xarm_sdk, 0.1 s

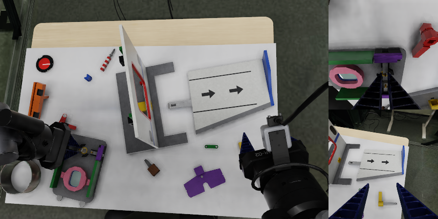R 244 -320 200, 72 19 -67, 26 -97 0, 57. L 212 165 34, -3 -14 -99, 98 -19 0, 13. Camera 155 -203 856, 21 13 -97, 3 -99 -13
right.set_servo_cartesian([244.4, -319.6, 200.2, -179.7, -48.2, 14.6])
right.set_gripper_position(470)
left.set_servo_cartesian([211.8, 164.6, 33.6, -179.7, 8.2, 78.9])
left.set_gripper_position(108)

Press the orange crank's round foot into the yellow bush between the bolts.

right.set_servo_cartesian([244.3, -319.4, 200.2, -179.7, -48.2, 14.6])
right.set_gripper_position(474)
left.set_servo_cartesian([209.5, 151.9, 35.7, -179.9, 8.2, 78.6])
left.set_gripper_position(98)
